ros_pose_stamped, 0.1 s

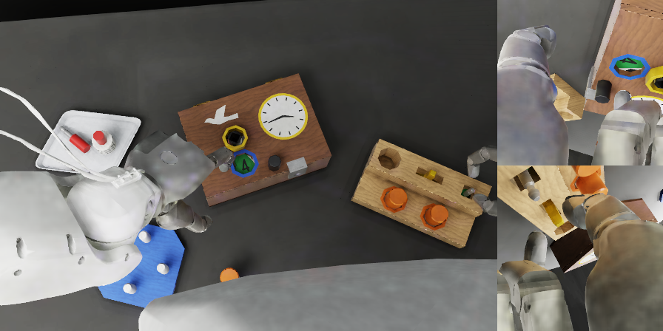R 359 -314 87, 4 50 -87, -100 9 0, 25, tips -46 -81 195, -44 -112 195, -22 -77 97, -3 -81 92, 17 -86 82. L 378 76 133, -6 -16 -99, 93 -37 0, 66, tips -52 65 199, -52 143 198, -17 81 98, 1 83 91, 21 85 83. Camera 196 38 899, 27 -3 -96, -10 -99 0
right_pose: {position: {x: 0.3588, y: -0.3140, z: 0.0872}, orientation: {x: -0.653, y: 0.712, z: 0.176, w: 0.190}}
right_gripper: {position: 0.0250}
right_thumb: {thumb_x: -0.0462, thumb_y: -0.0811, thumb_z: 0.1948}
right_index: {index_x: -0.0443, index_y: -0.1117, index_z: 0.1946}
right_middle: {middle_x: -0.0220, middle_y: -0.0770, middle_z: 0.0966}
right_ring: {ring_x: -0.0027, ring_y: -0.0807, ring_z: 0.0915}
right_little: {little_x: 0.0170, little_y: -0.0862, little_z: 0.0825}
left_pose: {position: {x: 0.3780, y: 0.0765, z: 0.1331}, orientation: {x: 0.826, y: 0.558, z: -0.069, w: 0.048}}
left_gripper: {position: 0.0664}
left_thumb: {thumb_x: -0.0522, thumb_y: 0.0647, thumb_z: 0.1985}
left_index: {index_x: -0.0516, index_y: 0.1427, index_z: 0.1978}
left_middle: {middle_x: -0.0174, middle_y: 0.0805, middle_z: 0.0982}
left_ring: {ring_x: 0.0010, ring_y: 0.0826, ring_z: 0.0913}
left_little: {little_x: 0.0213, little_y: 0.0849, little_z: 0.0834}

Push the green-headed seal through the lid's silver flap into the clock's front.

right_pose: {position: {x: 0.3591, y: -0.3142, z: 0.0797}, orientation: {x: -0.653, y: 0.711, z: 0.176, w: 0.191}}
right_gripper: {position: 0.0240}
right_thumb: {thumb_x: -0.0466, thumb_y: -0.0803, thumb_z: 0.1952}
right_ring: {ring_x: -0.0028, ring_y: -0.0808, ring_z: 0.0914}
left_pose: {position: {x: 0.3780, y: 0.0764, z: 0.1331}, orientation: {x: 0.826, y: 0.558, z: -0.069, w: 0.048}}
left_gripper: {position: 0.0696}
left_thumb: {thumb_x: -0.0522, thumb_y: 0.0648, thumb_z: 0.1985}
left_index: {index_x: -0.0514, index_y: 0.1423, index_z: 0.1978}
left_middle: {middle_x: -0.0175, middle_y: 0.0806, middle_z: 0.0981}
